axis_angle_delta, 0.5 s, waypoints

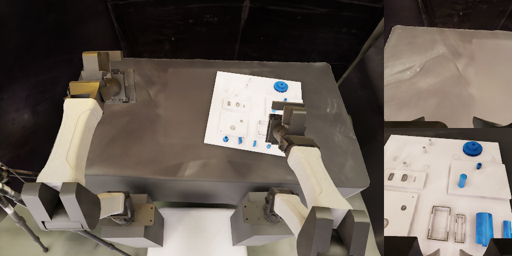R 256 -279 66, 71 -9 -70, -12 -99 1, 29. L 333 248 212, 72 0 -69, 0 -100 0, 73. Camera -145 14 821, 51 0 -86, -1 -100 -1

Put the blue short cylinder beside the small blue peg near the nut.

right position: 8.3 -2.7 1.4; rotation: 0.11 -0.01 -0.99 3.3; gripper: 3.3
left position: 0.0 0.0 0.0; rotation: -0.02 0.99 -0.11 0.1
